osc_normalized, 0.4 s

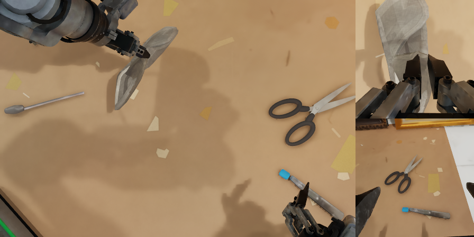R 427 -312 240, 78 26 -57, 29 -96 -3, 101. L 412 105 146, 39 -29 -87, 16 -91 38, 10. Camera 194 -197 960, 20 20 -96, 70 -71 0

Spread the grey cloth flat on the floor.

[0.000, 0.000, 0.000, 0.000, 0.000, 0.000, -1.00, -0.003, -0.003, 0.064, -0.054, -0.015, -0.029, 1.00]
